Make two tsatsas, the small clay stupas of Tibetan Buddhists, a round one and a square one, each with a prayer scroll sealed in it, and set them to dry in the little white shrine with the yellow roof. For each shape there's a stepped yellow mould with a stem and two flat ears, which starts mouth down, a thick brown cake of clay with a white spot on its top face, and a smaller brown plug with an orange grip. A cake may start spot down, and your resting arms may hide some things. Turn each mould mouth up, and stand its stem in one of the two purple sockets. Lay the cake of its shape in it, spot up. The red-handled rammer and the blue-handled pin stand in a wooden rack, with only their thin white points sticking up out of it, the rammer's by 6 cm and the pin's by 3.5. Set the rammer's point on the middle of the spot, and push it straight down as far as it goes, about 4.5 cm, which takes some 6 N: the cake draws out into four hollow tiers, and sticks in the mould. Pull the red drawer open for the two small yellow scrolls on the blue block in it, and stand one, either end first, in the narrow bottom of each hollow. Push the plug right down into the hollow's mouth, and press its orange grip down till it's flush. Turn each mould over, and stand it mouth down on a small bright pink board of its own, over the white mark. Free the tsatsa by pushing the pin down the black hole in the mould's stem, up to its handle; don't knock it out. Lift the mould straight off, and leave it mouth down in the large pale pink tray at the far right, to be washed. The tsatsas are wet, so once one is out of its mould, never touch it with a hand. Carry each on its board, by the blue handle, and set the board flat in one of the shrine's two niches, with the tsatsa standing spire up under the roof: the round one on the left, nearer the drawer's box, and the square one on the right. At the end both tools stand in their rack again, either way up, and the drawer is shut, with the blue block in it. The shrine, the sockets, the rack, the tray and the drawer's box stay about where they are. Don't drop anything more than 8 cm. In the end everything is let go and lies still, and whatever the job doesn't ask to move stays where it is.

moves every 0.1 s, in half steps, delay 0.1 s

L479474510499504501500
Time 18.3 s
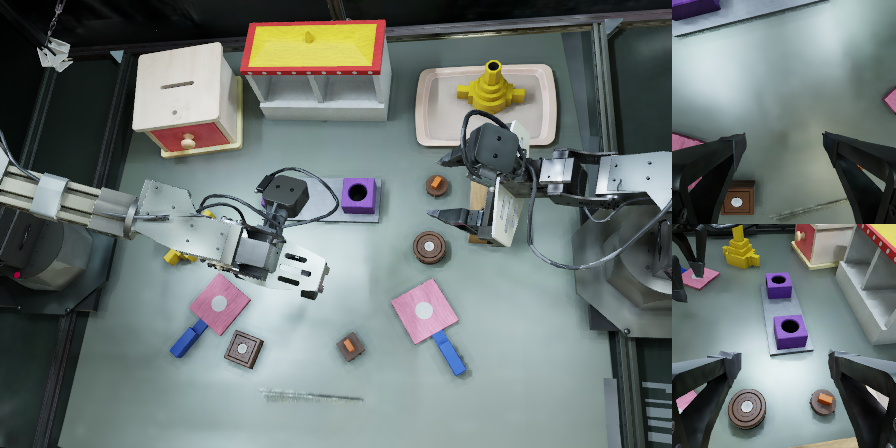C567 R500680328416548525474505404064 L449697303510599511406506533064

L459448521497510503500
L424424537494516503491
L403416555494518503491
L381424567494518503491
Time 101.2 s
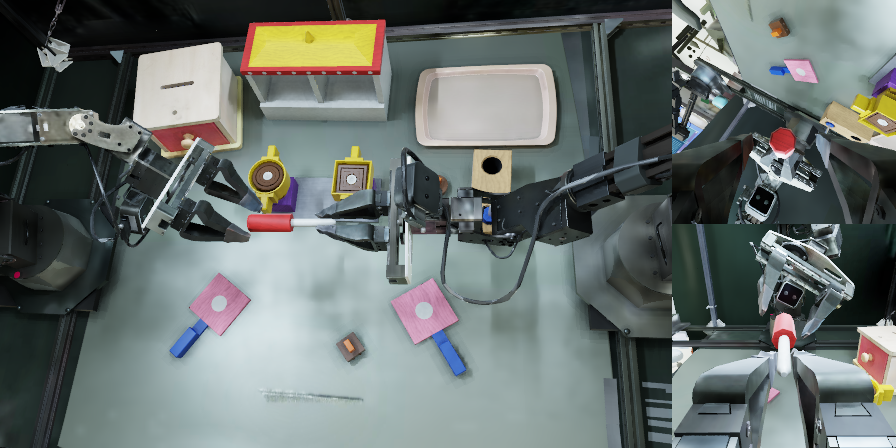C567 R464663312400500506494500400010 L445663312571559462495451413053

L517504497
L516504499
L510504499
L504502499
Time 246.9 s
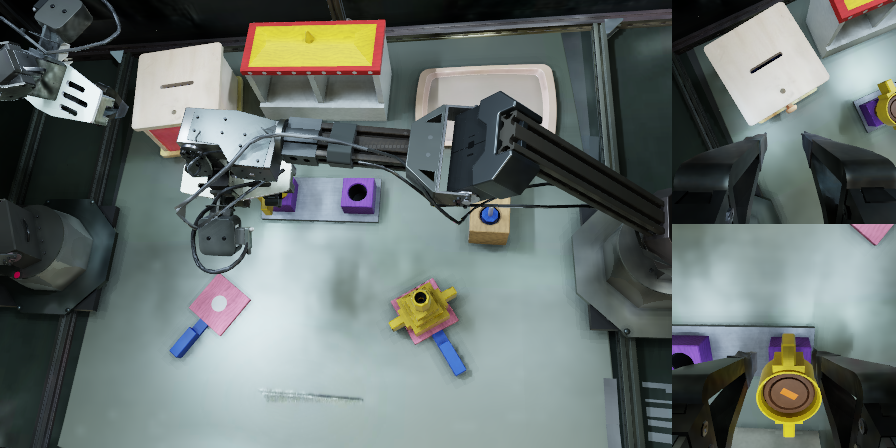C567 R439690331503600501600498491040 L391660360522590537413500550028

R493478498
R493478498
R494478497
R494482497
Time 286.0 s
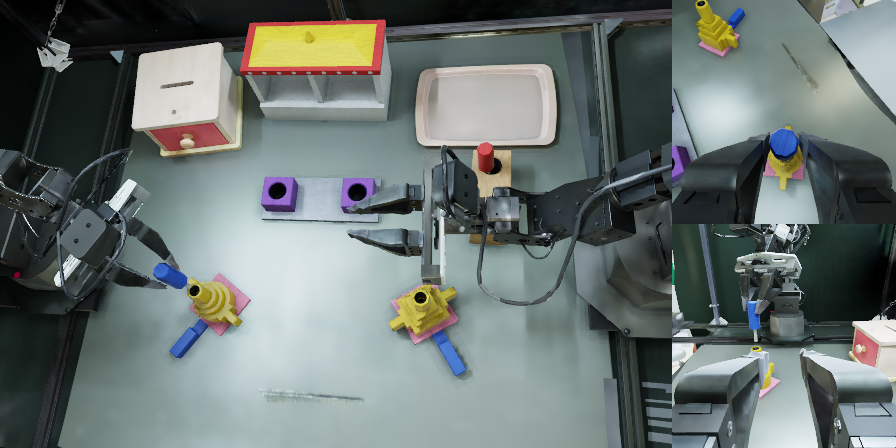C567 R474662311400500507493499400023 L414670298555575463557499582023

L499512499
L499512499
L500512497
L500514497
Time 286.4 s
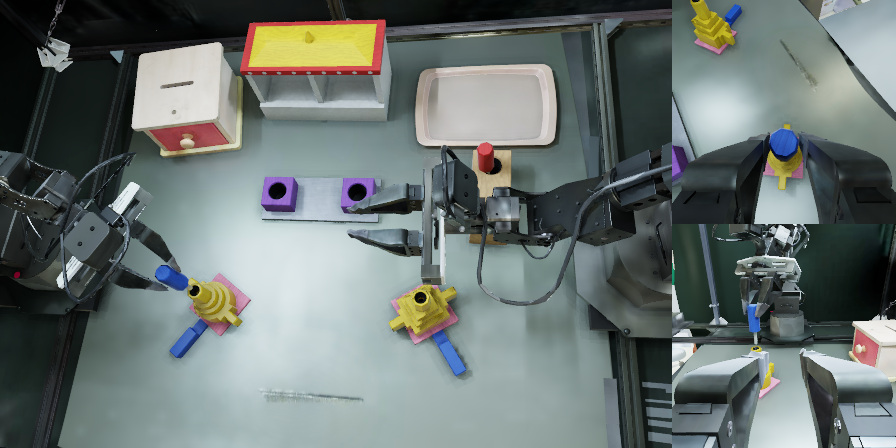C567 R474662311400500507494499400023 L414672297555575463557499582023

L500514497
L499516499
L499516499
L500520500
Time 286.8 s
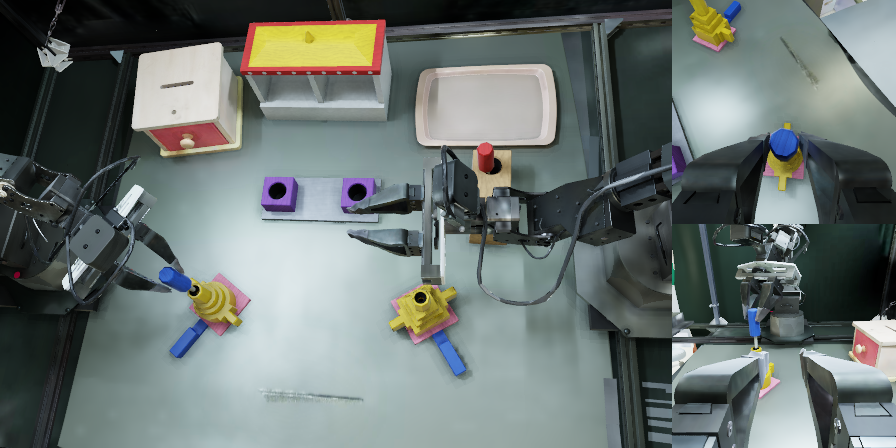C567 R474662311400500506494499400023 L414674297555575463557499582023

L500524497
L500526497
L499524499
L499516499
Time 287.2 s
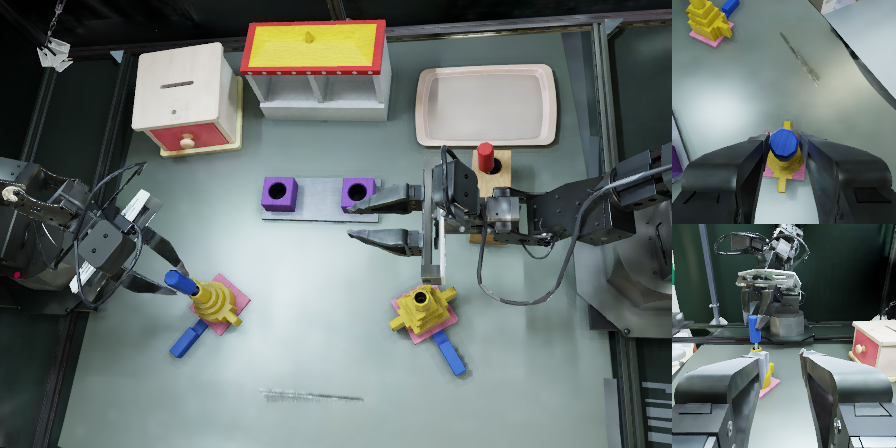C567 R474662311400500506494499400023 L414678297555575463557499582023

L499516499
L500514497
L499514499
L499514499
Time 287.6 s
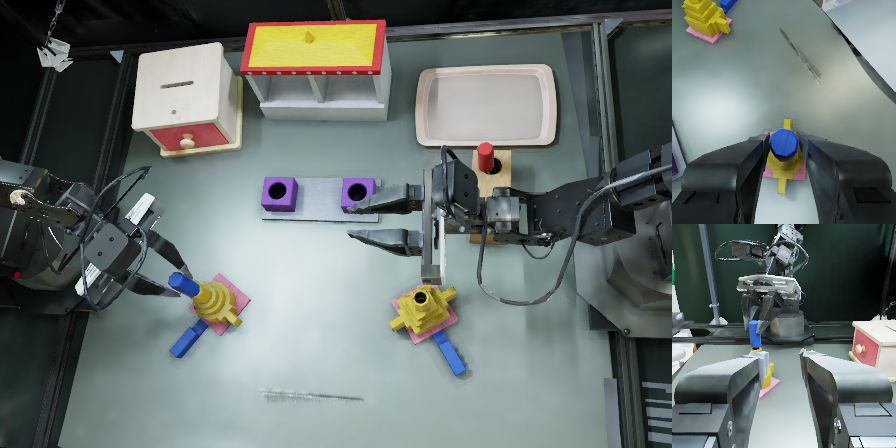C567 R474662311400500507494499400023 L414680297555575462557499582023

L499514499
L497516497
L499510499
L499508499
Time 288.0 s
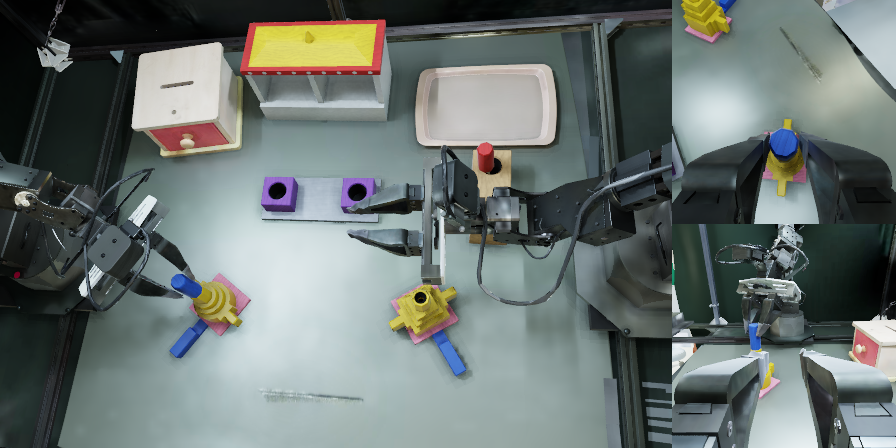C567 R474662311400500506494499400023 L415682297556574462557499582023

L496508499
L496508499
L496508499
L494508500
L494508500
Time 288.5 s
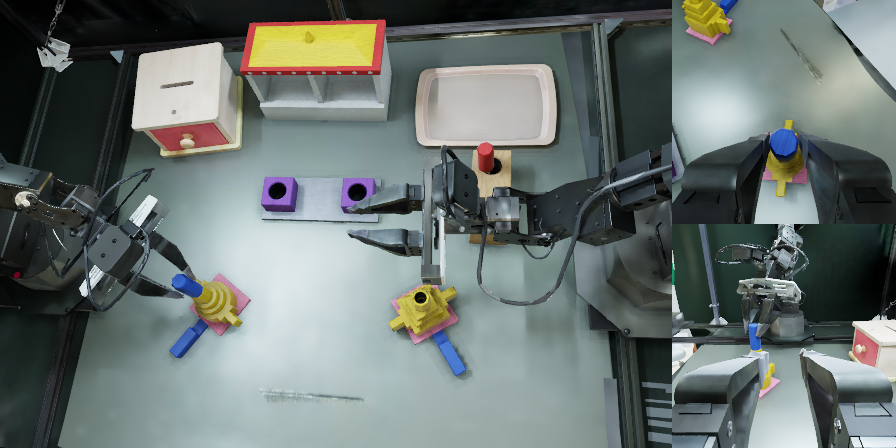C567 R474662311400500506494499400023 L415682297556574462557499582023

L496506499
L494508497
L496508499
L496508501
L497506500
L497508500
L496508499
L496506499
L497506500
L496506499
L496506499
L497506500
L496506499
L497506500
L496506499
R521486519494504494500 L504486499500500497490
R543476536487510487500 L511466497499500490490
R577476568479522476500 L511462497500502492490
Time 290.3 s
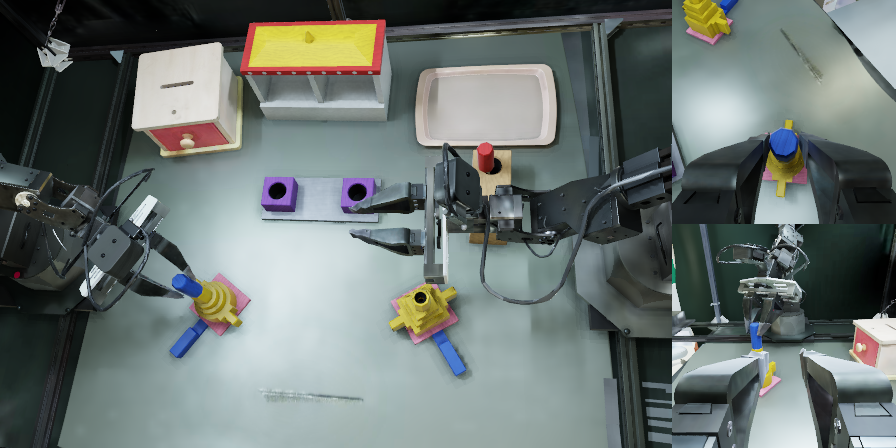C567 R477660313400503508492496400023 L415682297556574462558498582023

R599486585475532466500 L513462499500500492490
R616498597470544457500 L513460499499500493490
R626510601467550451500 L511458497499500493490
R607508585467550454500 L511454497499500493490
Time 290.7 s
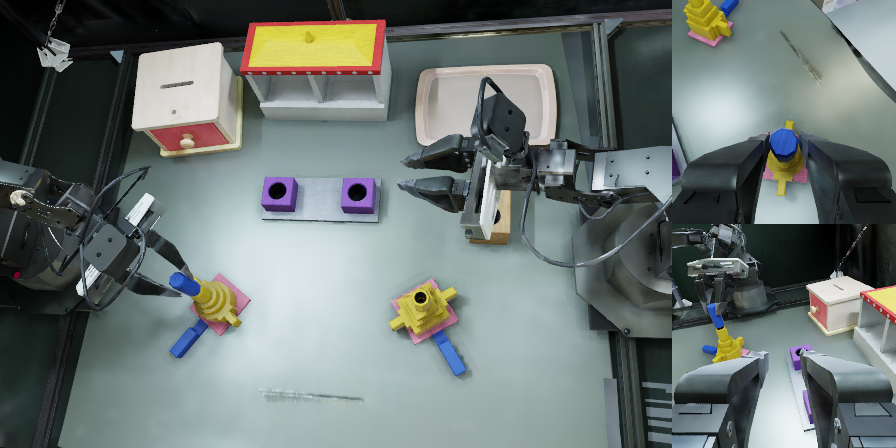C567 R496660328409530527467485407023 L415679297556574462558498581023

R589500572472546460500 L511452497500500492490
R577496565477544459500 L509452497499500493490
R574496568475546457500 L509452497499500493490
R568498562473546454500 L504456499499500496490
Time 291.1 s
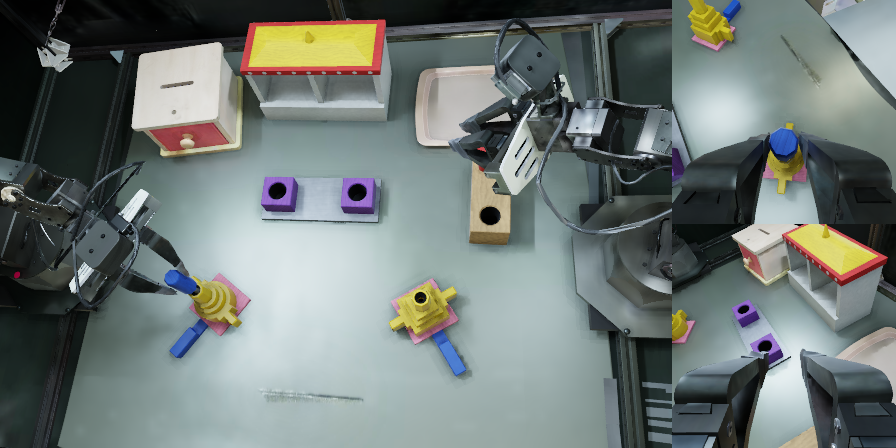C567 R512661340430557542439482423023 L415676297556574463558498582023

R566500556468546453500 L501460499500500500490
R556498549468544453500 L501464499
R553500546468544453500 L504464499499500499490
R539498535474536459500 L533454496499494496490
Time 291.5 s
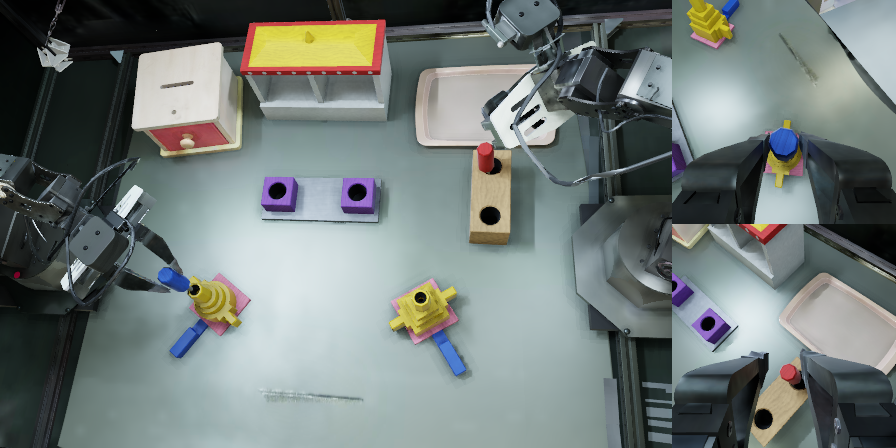C567 R523663347462582543417490445023 L413674297553576463558499581023

R529494527479530464500 L564442497499488496490
R512492519489516480500 L603438492500484494490
R504492513496508493500 L629436490499480493490
R500490511 L646438490500478492490
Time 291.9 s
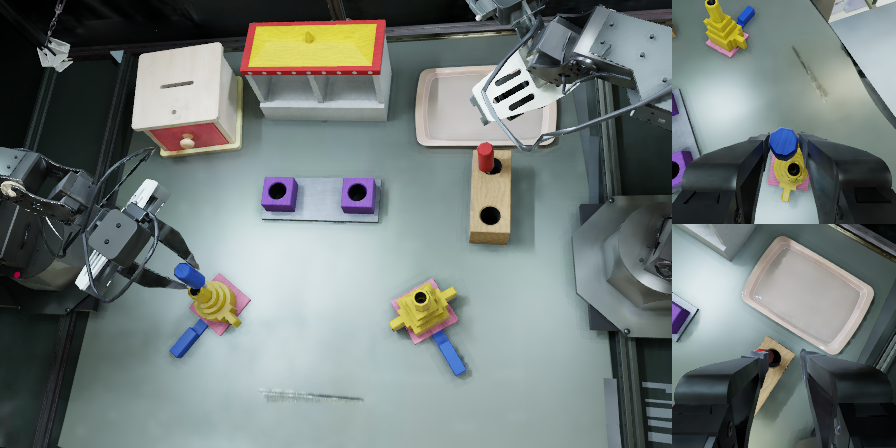C567 R526664350480591538410499455023 L427668297555577468549501587023

R498492510 L650442488499478490490
R498490510 L653446489502478490490
R498490510 L652450490502478490490
R500494506 L652450490502478490490
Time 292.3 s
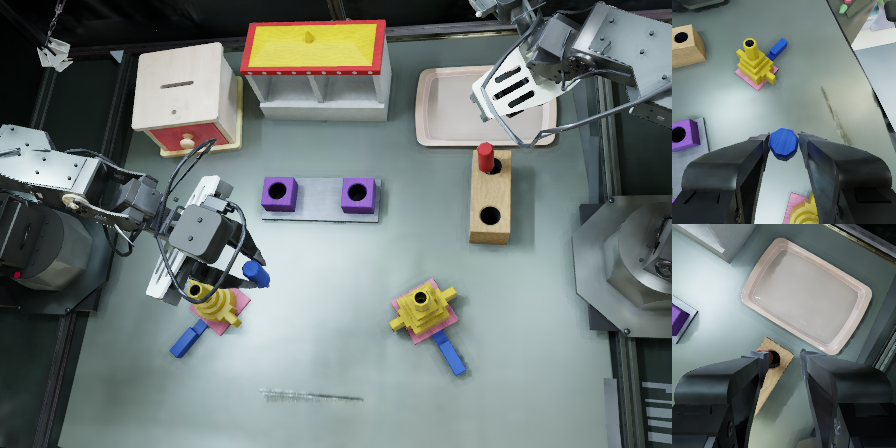C567 R526663350480590538410499456023 L453664295559577477535500594023

R500496503 L652452487499478490490
L650454488499478490490
L649454490500476489490
L644460491500474489490
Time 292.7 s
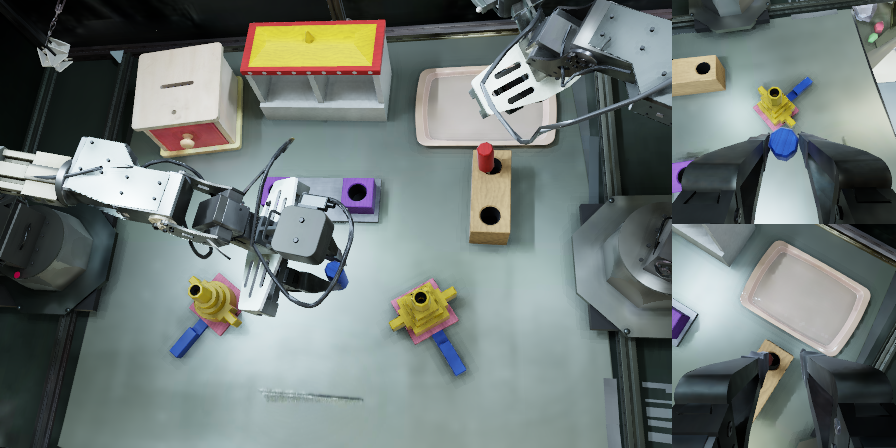C567 R526662351480590538410499457023 L479664294562578487521500598023

L637468490500472489490
L589488494500482489490
L541502496500494489490
L516484496500500489490
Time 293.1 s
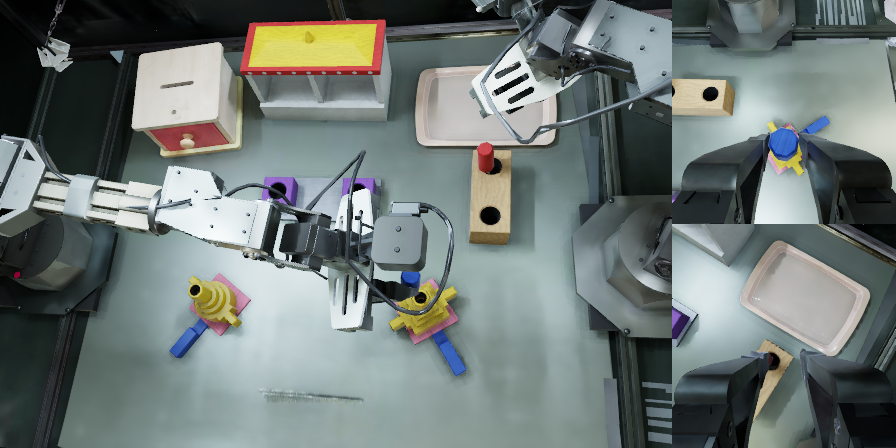C567 R526662351480590538410499457023 L495670292563578495509500600023

L507468499500500489490
L503462500499498490490
L501460499499500490490
L501458499499500490490
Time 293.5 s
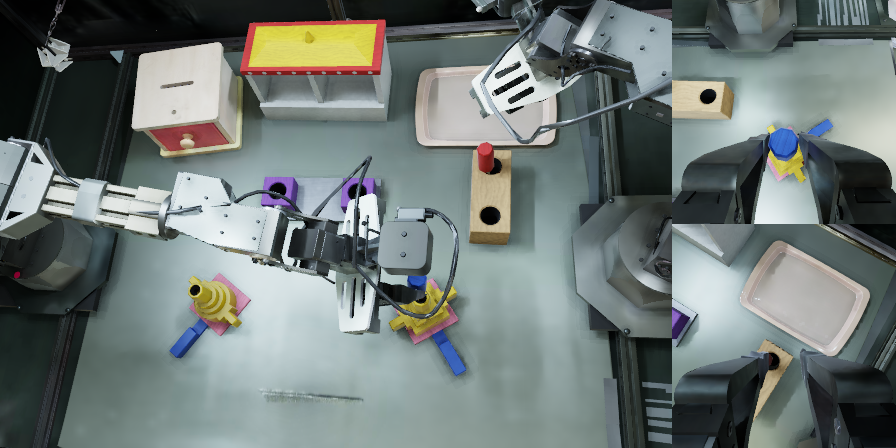C567 R526662351480590538410499457023 L496671292564577495509499600023

L501456499499500490490
L501458499499500493490
L499464499499500493490
L501472499
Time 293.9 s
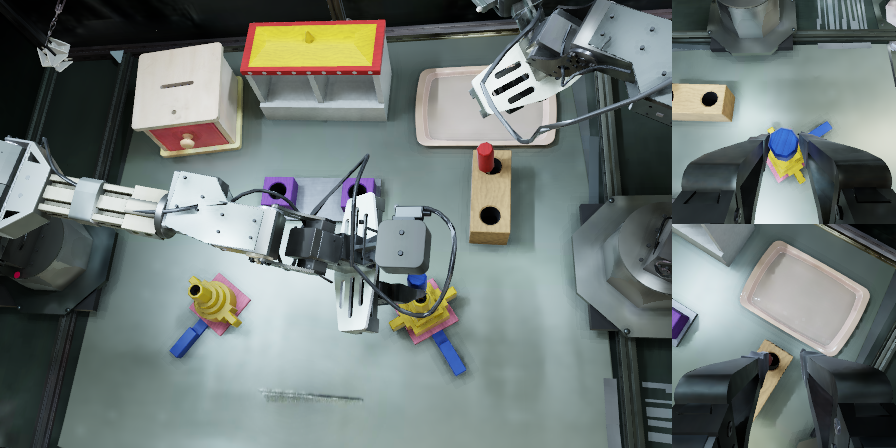C567 R526662351480590539410499457023 L496669292565576495509499600023

L503480500
L500494500
L501494499
hold
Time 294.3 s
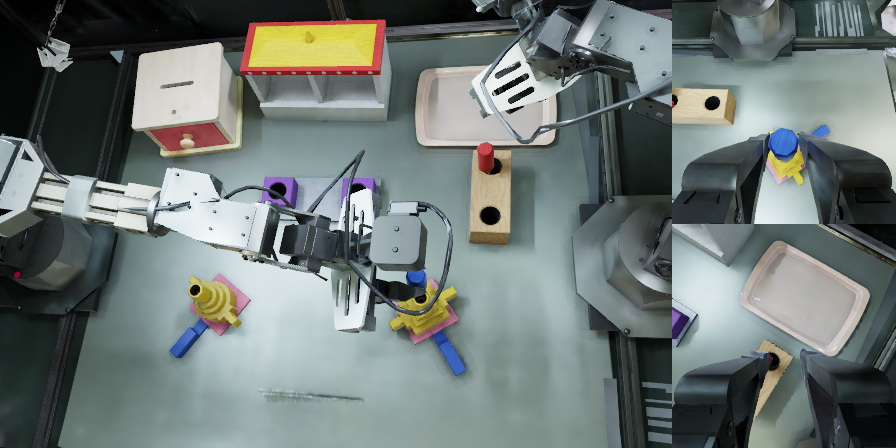C567 R526662351480590539410499457023 L496667292566575495509499600023

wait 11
L499500499
L497504497
L499512499
L497520500
L496534501
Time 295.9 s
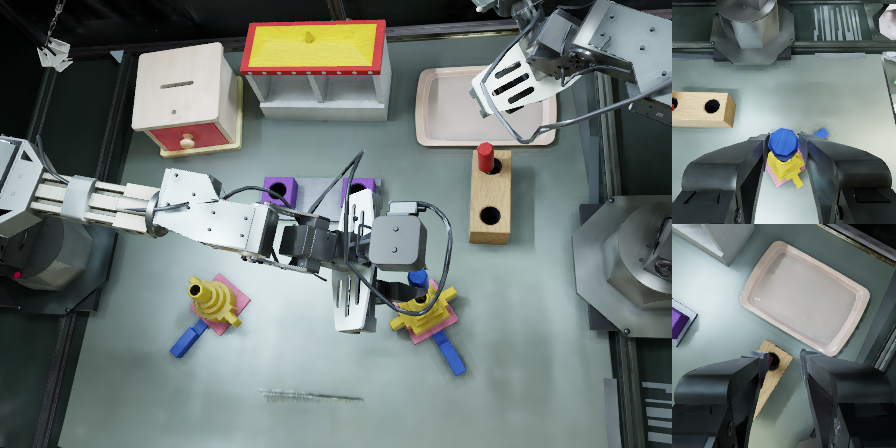C567 R526662351480590539410499457023 L497666292568573494509499600023

L493538501
L493536501
L493532501
L493532501
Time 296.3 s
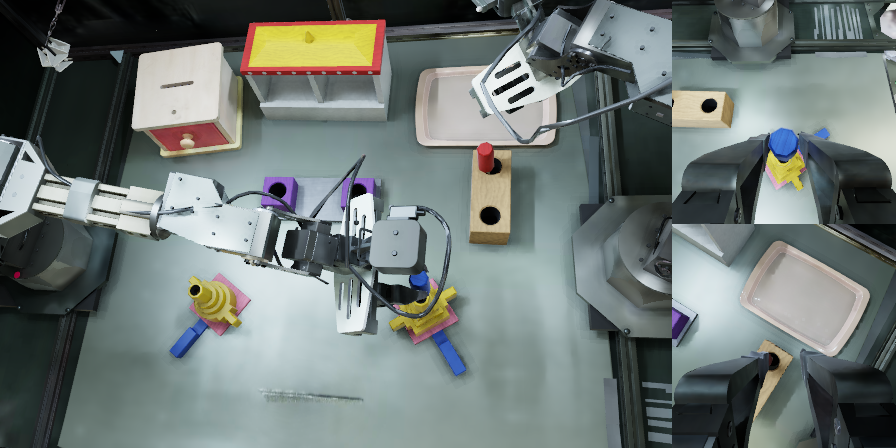C567 R526662351480590539410499457023 L497669292568573494509500600023

L493534501
L493536501
L493538501
L493544501
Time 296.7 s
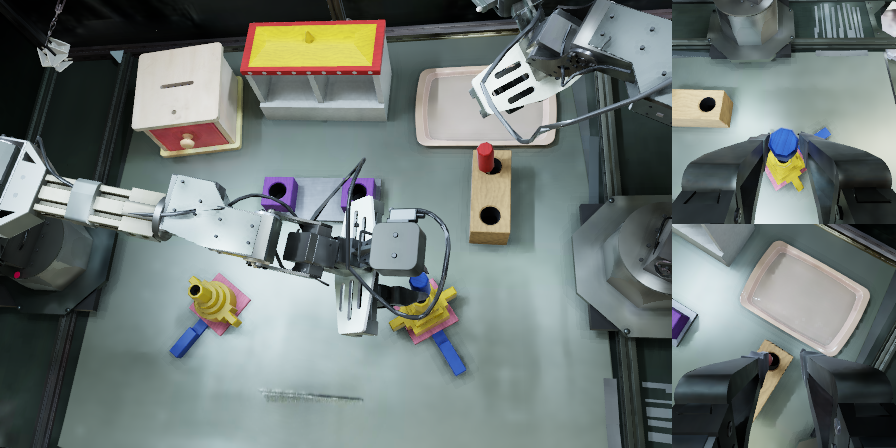C567 R526662351480590538410499457023 L497671292569573494509500600023

L493548501
L494552503
L493554501
L493550501
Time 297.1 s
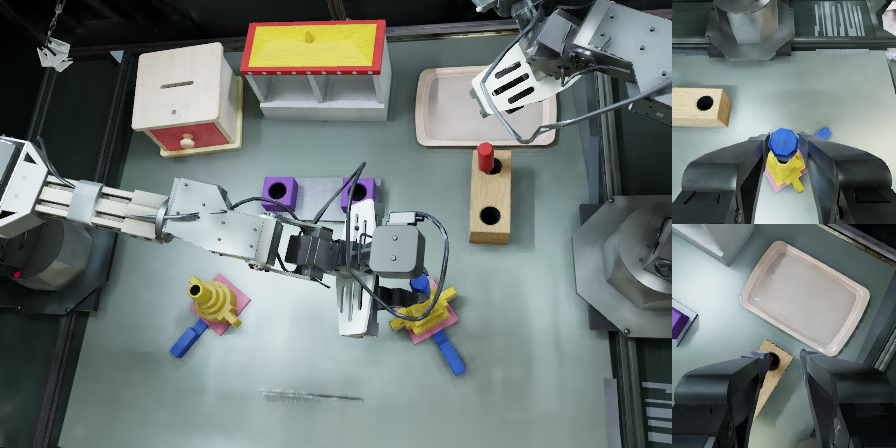C567 R526662351480590538410499457023 L497673292569572494509500600023

L493552501501500507490
L491552503501500507490
L493552501501500507490
L493552501501500507490
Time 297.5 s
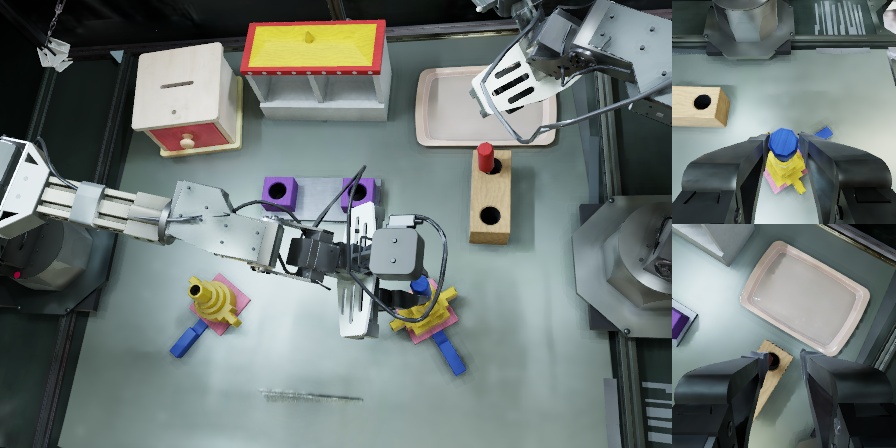C567 R526662351480590538410499457023 L497675292570571494509500600023

L491556503501500510490
L491558503501500510490
L491550503500498508490
L493544504501500507490
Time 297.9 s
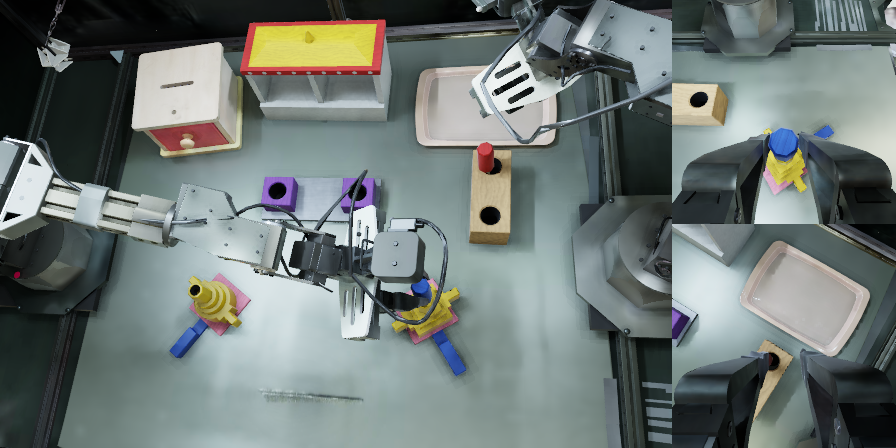C567 R526662351480590539410499457023 L497677291570571493509500600023

L493540504501500507490
L491540506503500509490
L493538504503500509490
L493538504503500509490
